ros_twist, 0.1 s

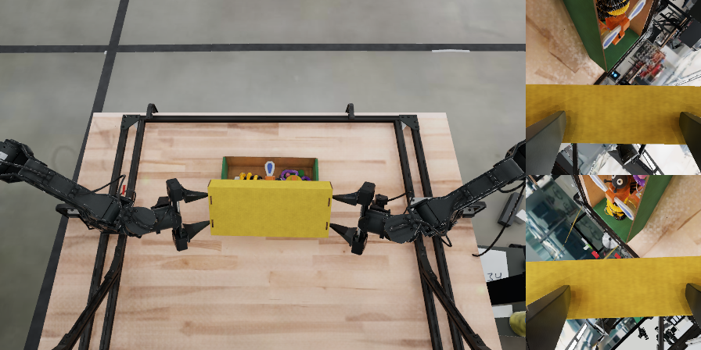R -8 -168 157, 36 89 -30, -66 2 -75, 80. L -1 170 155, 32 -90 -30, 67 -1 75, 79. Camera -301 6 1047, 41 1 -91, 0 -100 -1

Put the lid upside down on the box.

right_twist: {linear: {x: 0.050, y: -0.001, z: -0.014}, angular: {x: -0.06, y: 0.26, z: -0.02}}
right_gripper: {position: 0.080}
left_twist: {linear: {x: 0.056, y: -0.002, z: -0.011}, angular: {x: 0.02, y: 0.23, z: 0.04}}
left_gripper: {position: 0.080}
